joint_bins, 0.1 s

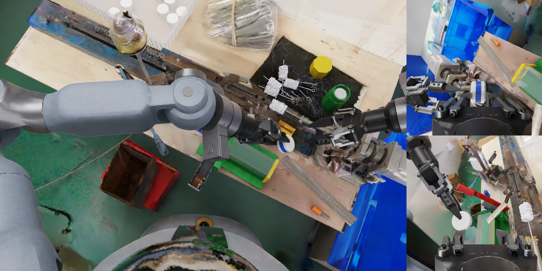R joints -114 -20 49 94 78 -8 -63, 356 -247 254, -7 79 -61, 82 -30 -49, 55. L joints -11 -59 58 -113 16 -5 43, 330 -179 259, -1 -72 -69, -7 69 -72, 27. Camera 116 -6 1044, 27 2 -96, 7 -100 0

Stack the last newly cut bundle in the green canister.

128 128 128 128 128 128 128 138 129 124 128 133 127 128 128 39
